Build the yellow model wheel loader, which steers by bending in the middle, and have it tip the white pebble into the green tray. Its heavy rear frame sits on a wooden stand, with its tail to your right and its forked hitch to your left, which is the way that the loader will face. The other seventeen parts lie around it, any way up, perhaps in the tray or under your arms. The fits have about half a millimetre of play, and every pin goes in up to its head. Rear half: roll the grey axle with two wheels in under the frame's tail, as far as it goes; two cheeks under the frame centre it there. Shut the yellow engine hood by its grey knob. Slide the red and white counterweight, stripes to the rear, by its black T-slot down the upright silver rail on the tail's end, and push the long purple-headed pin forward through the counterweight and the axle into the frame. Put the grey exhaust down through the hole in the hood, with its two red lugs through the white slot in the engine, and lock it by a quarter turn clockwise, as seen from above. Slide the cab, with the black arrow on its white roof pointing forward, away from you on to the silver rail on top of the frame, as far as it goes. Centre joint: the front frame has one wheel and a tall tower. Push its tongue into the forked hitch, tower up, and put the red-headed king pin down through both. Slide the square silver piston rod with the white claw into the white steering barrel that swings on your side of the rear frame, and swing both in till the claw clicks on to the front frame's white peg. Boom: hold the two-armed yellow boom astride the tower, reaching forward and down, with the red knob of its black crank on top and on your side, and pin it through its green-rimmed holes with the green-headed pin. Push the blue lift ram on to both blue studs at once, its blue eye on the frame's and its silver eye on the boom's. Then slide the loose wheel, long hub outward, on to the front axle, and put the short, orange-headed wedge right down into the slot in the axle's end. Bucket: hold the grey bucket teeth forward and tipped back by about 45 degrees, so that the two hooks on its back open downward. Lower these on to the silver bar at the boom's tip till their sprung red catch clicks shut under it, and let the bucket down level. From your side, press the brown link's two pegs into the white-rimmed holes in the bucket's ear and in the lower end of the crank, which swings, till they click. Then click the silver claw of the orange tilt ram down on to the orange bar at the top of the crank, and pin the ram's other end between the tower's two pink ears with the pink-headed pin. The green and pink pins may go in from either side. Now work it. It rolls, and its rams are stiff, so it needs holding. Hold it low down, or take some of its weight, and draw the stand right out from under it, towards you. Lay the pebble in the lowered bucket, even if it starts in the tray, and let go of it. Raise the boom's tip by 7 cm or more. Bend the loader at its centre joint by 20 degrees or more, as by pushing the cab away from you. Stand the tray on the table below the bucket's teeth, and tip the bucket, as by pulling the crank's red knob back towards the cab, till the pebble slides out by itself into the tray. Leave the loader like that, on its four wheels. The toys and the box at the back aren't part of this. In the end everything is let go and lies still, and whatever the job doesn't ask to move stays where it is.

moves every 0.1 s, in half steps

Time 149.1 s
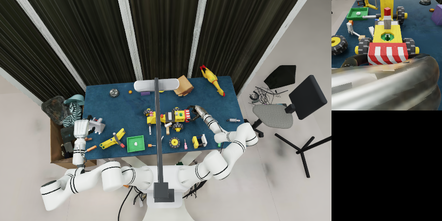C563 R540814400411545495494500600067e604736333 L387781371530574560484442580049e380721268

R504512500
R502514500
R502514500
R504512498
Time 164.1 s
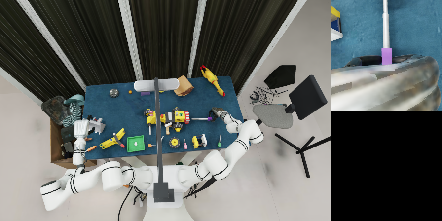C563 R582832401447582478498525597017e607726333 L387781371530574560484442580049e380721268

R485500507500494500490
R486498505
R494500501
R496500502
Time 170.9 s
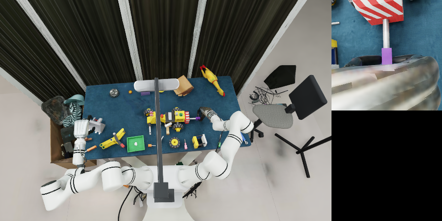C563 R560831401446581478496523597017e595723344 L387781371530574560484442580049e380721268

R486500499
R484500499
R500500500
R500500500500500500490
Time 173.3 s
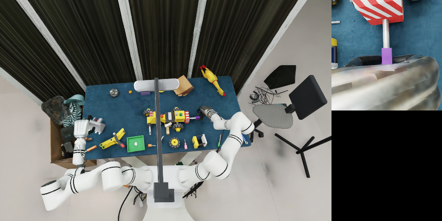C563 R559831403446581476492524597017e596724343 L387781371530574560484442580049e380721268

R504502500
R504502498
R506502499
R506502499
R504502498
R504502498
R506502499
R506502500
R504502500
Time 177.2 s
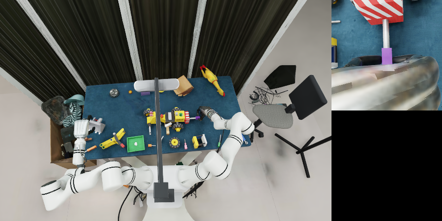C563 R559831403447581476492524597017e596724343 L387781371530574560484442580049e380721268

R508494499503504488490
R506494500501504492490
R506498500
R506500500
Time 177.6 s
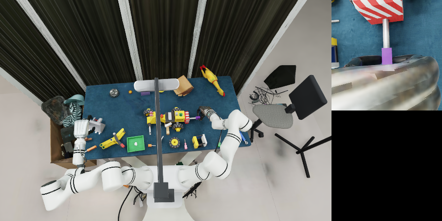C563 R560830402450583477495524597017e593721346 L387781371530574560484442580049e380721268

R506500500
R506500500
R506500500
R506500500
R506500500
R504500500
hold
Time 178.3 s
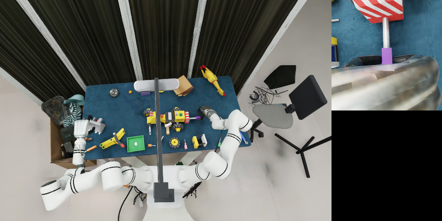C563 R560830402450584477495524597017e593721346 L387781371530574560484442580049e380721268

hold
R498500500
R496500500
R494500500
R492500499
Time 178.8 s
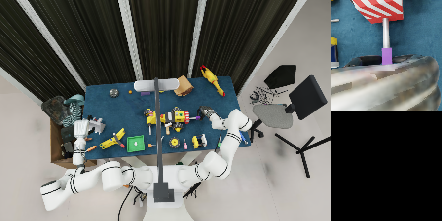C563 R560830402451584477495524597017e592720346 L387781371530574560484442580049e380721268

R490500499
R490500501
R490502501
R488502499
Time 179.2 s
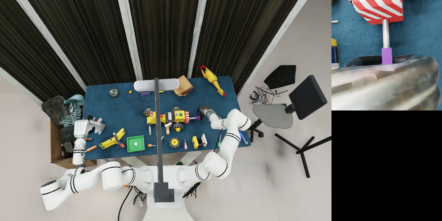C563 R559830403451584477495524597017e591720346 L387781371530574560484442580049e380721268

R500500500
hold
hold
hold
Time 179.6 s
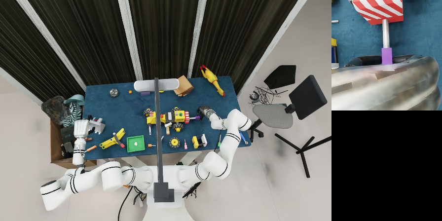C563 R559830403451584477495524597017e592721346 L387781371530574560484442580049e380721268

hold
R502500500
R506500500
R508504501500500504490
R506508500499502508490
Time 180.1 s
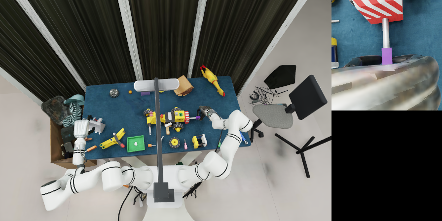C563 R560830403448582477495524597017e594722345 L387781371530574560484442580049e380721268

R504510498501500510490
R500510498501500512490
R500508498499500508490
hold
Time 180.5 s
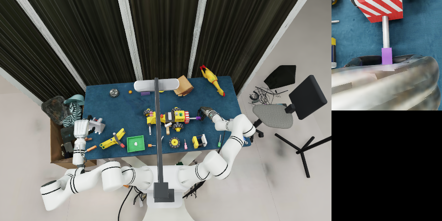C563 R561832403443579477494524597017e598726341 L387781371530574560484442580049e380721268

hold
hold
hold
R496500500
R494500500
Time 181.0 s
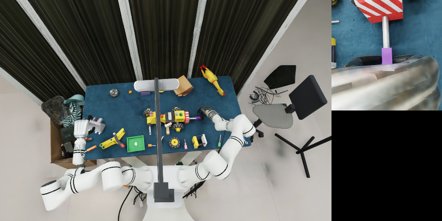C563 R560832402443579477494524597017e598727341 L387781371530574560484442580049e380721268

R492500499
R492500499
R492498499
R492498499
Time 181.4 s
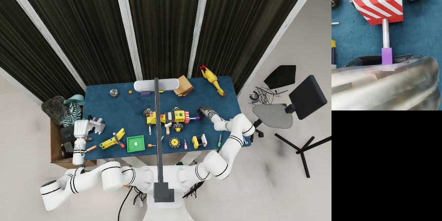C563 R559832402443579477494524597017e598726342 L387781371530574560484442580049e380721268

R492498501
R500500500
hold
hold
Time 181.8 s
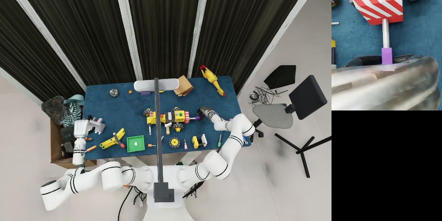C563 R559832402443579477494523597017e598726342 L387781371530574560484442580049e380721268

hold
hold
R502500500
R508500501
R508500501500500494490
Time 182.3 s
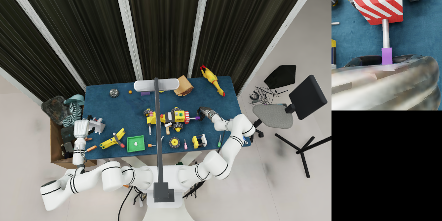C563 R559832402443579477493523597017e598726342 L387781371530574560484442580049e380721268

R510498501501500488490
R508498499499502492490
R508500499
R508502499
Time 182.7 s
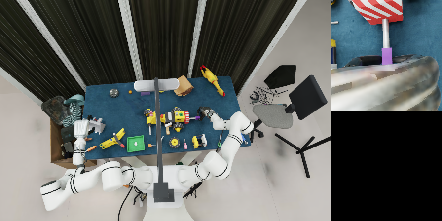C563 R559831402446581477495524597017e595724344 L387781371530574560484442580049e380721268

R508502499
R508502499
R508502499
R508502499
R506502500
R504502500
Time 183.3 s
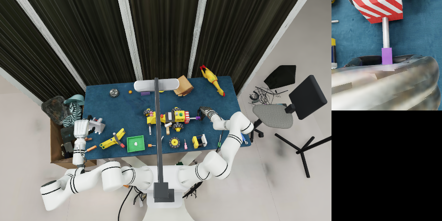C563 R560832403446581477495524597017e595724344 L387781371530574560484442580049e380721268

hold
R498500498
R496500498
R492500497
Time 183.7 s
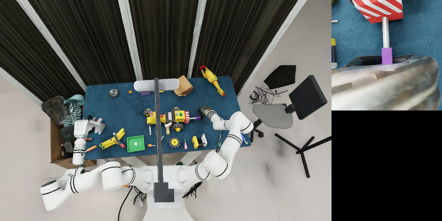C563 R560832403447582477495524597017e595724344 L387781371530574560484442580049e380721268

R490500497
R488500499
R500500500
hold
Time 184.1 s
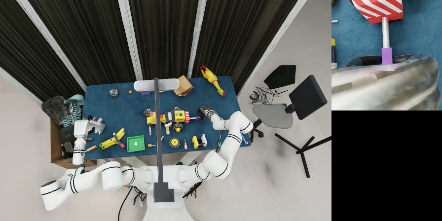C563 R560831403447582477495524597017e595723344 L387781371530574560484442580049e380721268

hold
hold
hold
R498502498500500504490
R498504498499500508490
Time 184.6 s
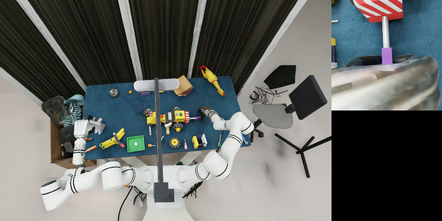C563 R561832403445580477495524597017e596725343 L387781371530574560484442580049e380721268

R500506500501498510490
R500504500501498510490
hold
hold
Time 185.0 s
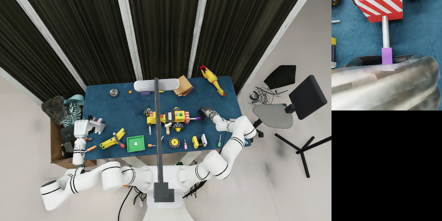C563 R561833402441578477493524597017e600728339 L387781371530574560484442580049e380721268

R498498504
R498498504
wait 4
R496498502
R492498501
R490498501
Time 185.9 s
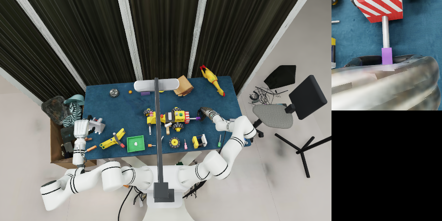C563 R560833402441578477493524597017e600728340 L387781371530574560484442580049e380721268

R490498501
R490498501
R488498499
R486498499
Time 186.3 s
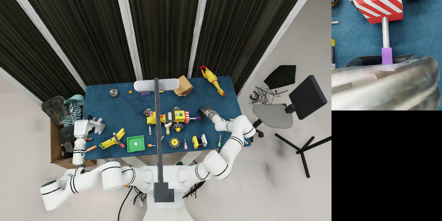C563 R560833402442578477494524597017e599728340 L387781371530574560484442580049e380721268

R500500500
R500500500500500500490
hold
hold
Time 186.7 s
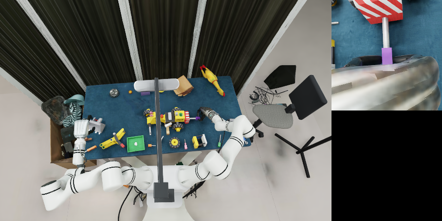C563 R560833403441578477494523597017e599728340 L387781371530574560484442580049e380721268

hold
hold
R502496500500498498490
R504494500500496494490
R504494500500496494490
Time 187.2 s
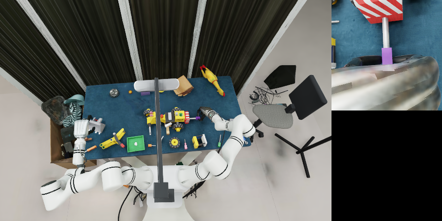C563 R560832402444579476492523597017e598727341 L387781371530574560484442580049e380721268

R504494502500498496490
R500496502
R496496502
R496498502
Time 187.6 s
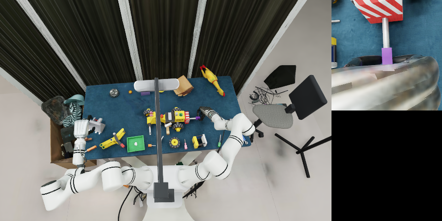C563 R560831402445580476492524597017e597725342 L387781371530574560484442580049e380721268

hold
hold
hold
R498498498502506500490
R498498496500510500490
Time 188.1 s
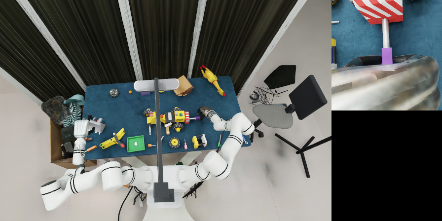C563 R559832402445580477494523597017e596725343 L387781371530574560484442580049e380721268

R500496498500506498490
R500494504500500494490
R498494506500496496490
R498494506500494498490
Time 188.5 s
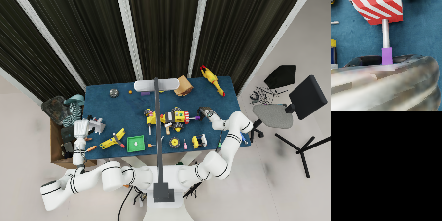C563 R559831402447582477495524597017e595723344 L387781371530574560484442580049e380721268

R498498506500492500490
R498500506500492502490
R498504504500494504490
R496506502500496506490
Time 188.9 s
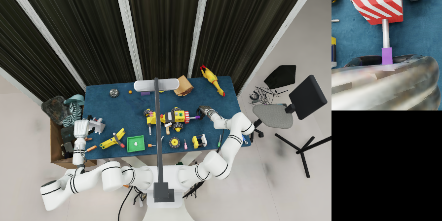C563 R559831404447581475490523597017e597725342 L387781371530574560484442580049e380721268

R496506498499498508490
R496506496499500508490
R497504494500504506490
R495504492500506504490
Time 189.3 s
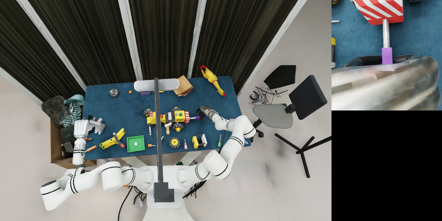C563 R559832403443579476491523597017e599728340 L387781371530574560484442580049e380721268

R497502492498508502490
R497500494498508498490
R496496496500506496490
R498494496500504496490
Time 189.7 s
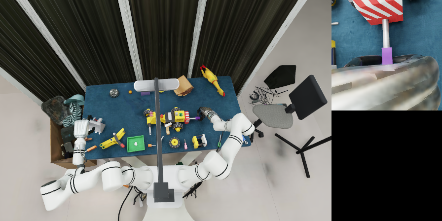C563 R559832402444580479496523597017e597725343 L387781371530574560484442580049e380721268

R498494500499500494490
R498494502499498494490
R496496502500496496490
R496498502500494498490
